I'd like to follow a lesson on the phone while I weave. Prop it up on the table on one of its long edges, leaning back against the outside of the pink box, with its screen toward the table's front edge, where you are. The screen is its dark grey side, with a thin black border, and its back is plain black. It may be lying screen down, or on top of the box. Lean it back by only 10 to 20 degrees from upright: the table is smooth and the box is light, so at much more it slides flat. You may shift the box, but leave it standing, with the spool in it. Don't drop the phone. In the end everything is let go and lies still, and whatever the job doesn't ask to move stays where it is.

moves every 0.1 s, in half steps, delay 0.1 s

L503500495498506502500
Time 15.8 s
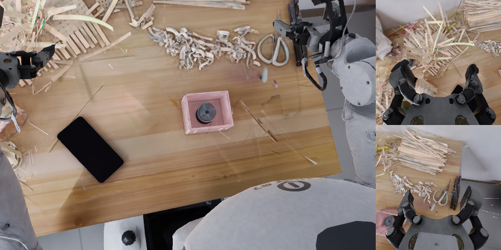C577 R592665342474559577596503529120e632658227 L451658315510558581599500487120e472651198

L506502491499512504500
L511504482497520509500
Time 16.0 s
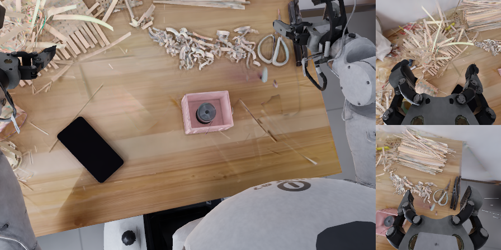C577 R592665342474559577596503529120e632658227 L452658315512558580599501484120e471651198

L514508475496526511500
L516508467494536513494
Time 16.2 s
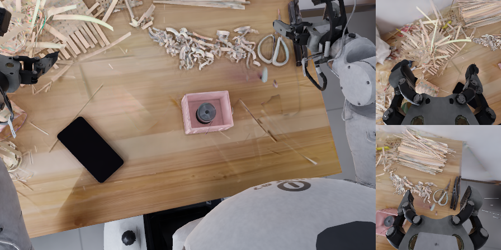C577 R592665342474559577596503529120e632658227 L453658313517559579597504476120e469650196

L519510460493542516494
L519514458491542520493
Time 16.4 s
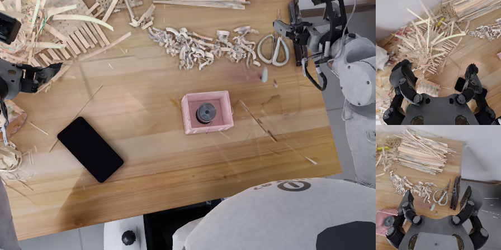C577 R592665342474559577596503529120e632658227 L456658310525562575592508462117e465647194

L521516460493544519500e425448469
L523518459493544518500e419438470
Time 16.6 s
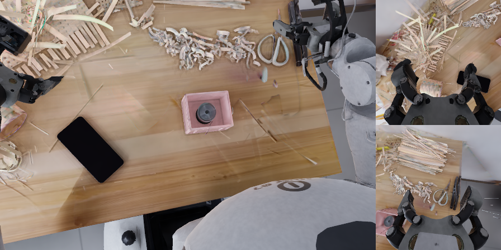C577 R592665342474559577596503529120e632658227 L458659306532565569585513448113e459644192

L523524455489546518500
L525522457491546518500
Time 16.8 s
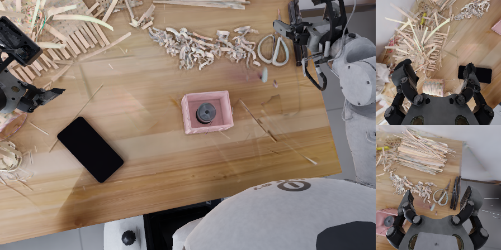C577 R592665342474559577596503529120e632658227 L461661301540570559571517432112e450637189

L523520459493544518500
L523524457491544518494
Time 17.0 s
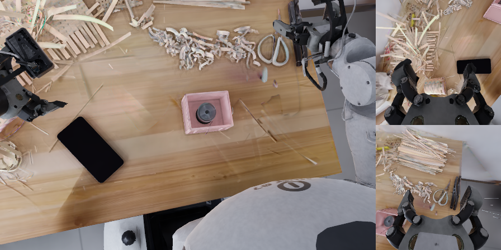C577 R592665342474559577596503529120e632658227 L463662299544572554562519424112e445632189

L522532451489546520494e406360509
L522534451489546520494e427370523
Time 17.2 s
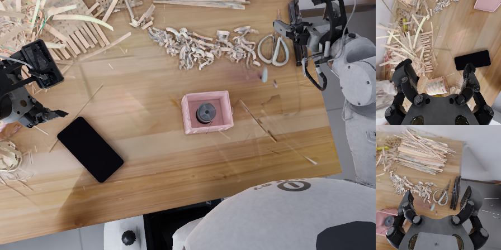C577 R592665342474559577596503529120e632658227 L466664294548577543543522413107e434616189

L523534449489546520500
L522532453491546518500
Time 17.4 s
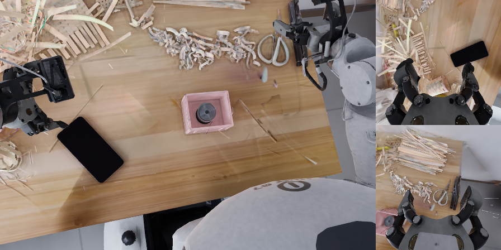C577 R592665342474559577596503529120e632658227 L469667289548582532527521406105e428606192

L525528457493546518500e472424550
L521530460493546519500e479436553
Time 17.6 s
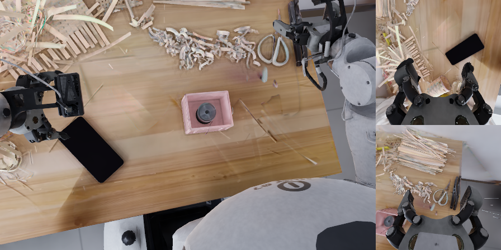C577 R592665342474559577596503529120e632658227 L472670285548585522510520402105e425599196

L522528462493546518500
L524530461493548518500
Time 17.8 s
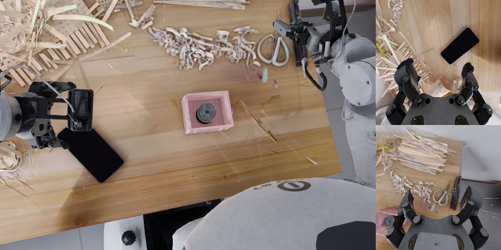C577 R592665342474559577596503529120e632658227 L474673282546588514495518402105e424594201

L523534457494552521500e495462564
L524540451492558524500e497460574
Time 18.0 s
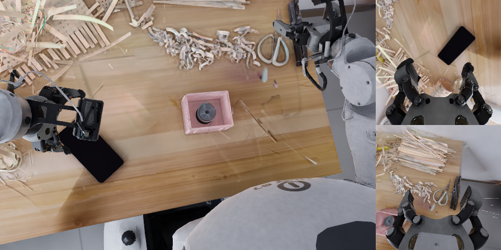C577 R592665342474559577596503529120e632658227 L476676279544590507484516403105e423592205

L527546446492564526500e501460585
L524550443491570528500e505462595
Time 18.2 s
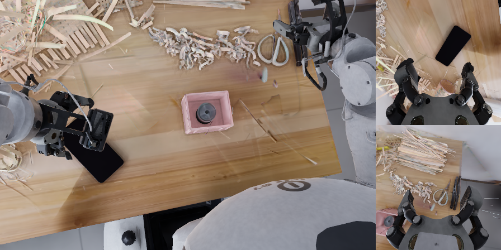C577 R592665342474559577596503529120e632658227 L478678277541591502474514405105e423591209

L522554441491570530500e512464601
L517546448492562526500e514470593
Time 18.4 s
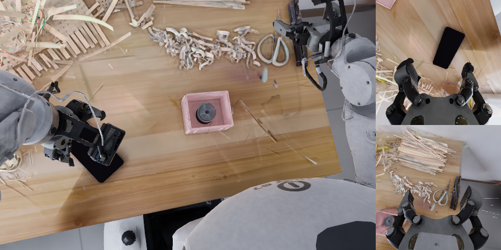C577 R592665342474559577596503529120e632658227 L481683272534594493455509411105e424589216

L513534461493546519500
L510522478496526511500
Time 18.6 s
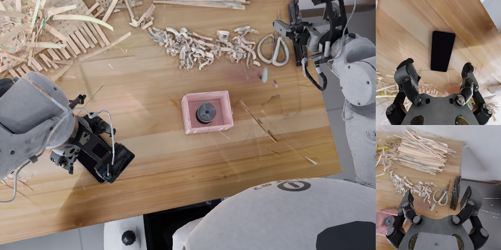C577 R592665342474559577596503529120e632658227 L483687268523596484437503422105e425586225

L509516484497518507500
L505508491498508502500
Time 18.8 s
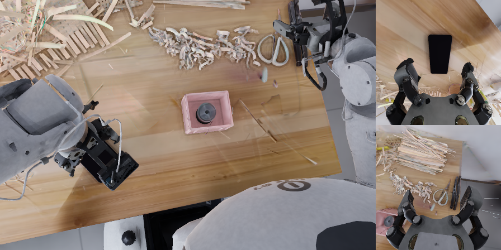C577 R592665342474559577596503529120e632658227 L484689266519597482431499428105e426586229

L501500496e504488511
Le501488508
